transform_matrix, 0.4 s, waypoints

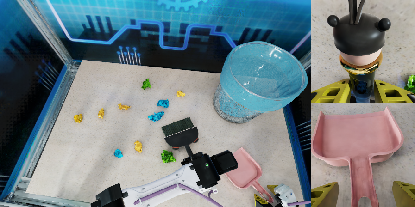R 215 -406 38, 64 43 -64, 56 -83 1, 58. L 294 -138 55, 32 -2 -95, -46 87 -17, 23. Camera 174 -8 763, 45 7 -89, 13 -99 -1
right matrix: 0.526 0.560 0.640 0.215 0.362 -0.829 0.427 -0.406 0.770 0.007 -0.638 0.038; gripper: 0.058
left matrix: -0.826 -0.463 0.320 0.294 -0.494 0.870 -0.015 -0.138 -0.271 -0.171 -0.947 0.055; gripper: 0.023

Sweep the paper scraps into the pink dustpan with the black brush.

right matrix: 0.538 0.557 0.633 0.214 0.356 -0.830 0.429 -0.405 0.764 -0.005 -0.645 0.037
left matrix: -0.827 -0.463 0.320 0.294 -0.495 0.869 -0.022 -0.138 -0.268 -0.176 -0.947 0.057; gripper: 0.000
